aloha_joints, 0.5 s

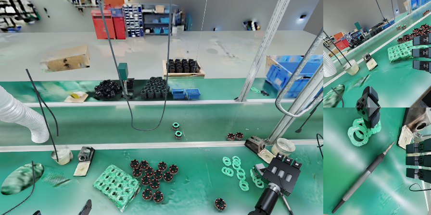R joints 82 -71 -102 -66 86 -80 -65, 408 -534 52, 8 -17 -98, -9 98 -17, 97, tips -110 -48 141, -145 -155 136, -122 -178 135, -95 -196 128. L joints -9 -65 -158 134 -116 -81 -17, 219 409 141, 89 29 -35, 30 -95 -3, 114, tips -111 41 144, -161 174 130, -136 197 130, -109 215 122. Torso joints 27. Base. Camera 41 2 816, 75 0 -66, 0 -100 0
[-0.155, -1.137, -2.763, 2.345, -2.030, -1.422, -0.290, 1.00, -0.111, 0.041, 0.144, -0.161, 0.174, 0.130, -0.136, 0.197, 0.130, -0.109, 0.215, 0.122, 1.428, -1.231, -1.782, -1.149, 1.497, -1.399, -1.140, 0.85, -0.110, -0.048, 0.141, -0.145, -0.155, 0.136, -0.122, -0.178, 0.135, -0.095, -0.196, 0.128, 0.027, 0.000, 0.000, 0.000]

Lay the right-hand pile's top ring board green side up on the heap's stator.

[-0.155, -1.137, -2.763, 2.345, -2.030, -1.422, -0.290, 1.00, -0.112, 0.041, 0.144, -0.161, 0.174, 0.130, -0.135, 0.196, 0.130, -0.109, 0.215, 0.122, 1.432, -1.232, -1.787, -1.124, 1.494, -1.405, -1.120, 0.84, -0.110, -0.048, 0.141, -0.144, -0.154, 0.136, -0.122, -0.178, 0.135, -0.095, -0.195, 0.128, 0.027, 0.000, 0.000, 0.001]
